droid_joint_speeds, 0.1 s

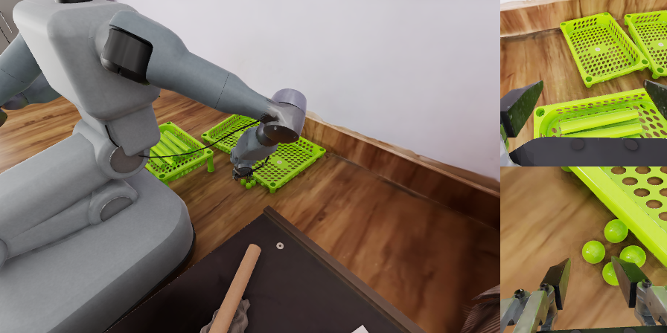R joints -10 44 -86 88 72 -9 14, 375 -149 42, 33 33 -89, 70 -72 -1, 46. L joints 116 -76 -73 -136 -19 32 39, 304 325 381, 79 -23 -57, -28 -96 -1, 101. Camera -249 -723 866, 58 49 -66, 64 -77 0

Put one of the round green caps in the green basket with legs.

[-0.08, 0.17, 0.02, -0.25, 0.02, 0.06, -0.05, 0.54, 0.00, 0.00, 0.00, 0.00, 0.00, 0.00, 0.00, 0.00]
